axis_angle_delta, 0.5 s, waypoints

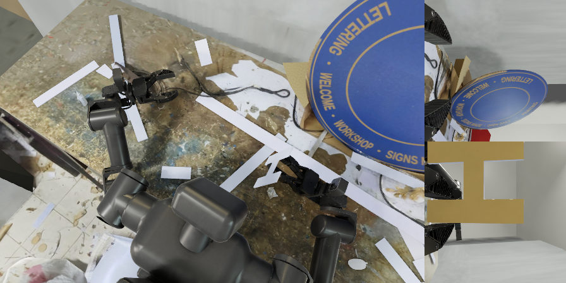R 357 -84 257, 0 94 34, 100 0 0, 34. L 464 368 260, 65 -76 8, -76 -65 -2, 76. Camera -52 -77 1133, 38 21 -90, 48 -87 0

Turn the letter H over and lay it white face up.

right position: 0.0 0.1 0.1; rotation: 0.11 -0.97 0.20 0.2; gripper: 0.0
left position: -4.4 -21.7 -5.3; rotation: 0.02 -0.12 -0.99 22.0; gripper: 7.6
